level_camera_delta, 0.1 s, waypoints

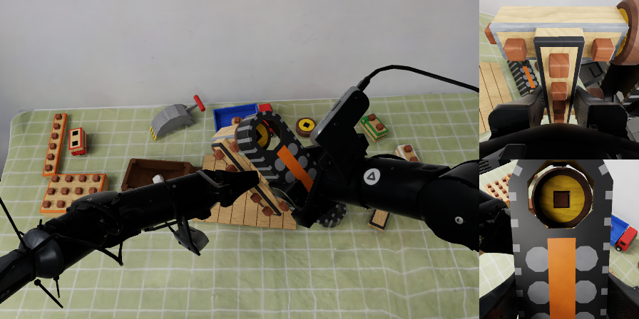R 52 427 252, -61 61 50, 62 -2 78, 63. L -17 488 275, 85 31 43, 51 -73 -46, 31. Camera 711, -4 84 54, 100 5 0

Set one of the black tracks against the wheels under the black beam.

R496505504501501500487 L500500500500500500487
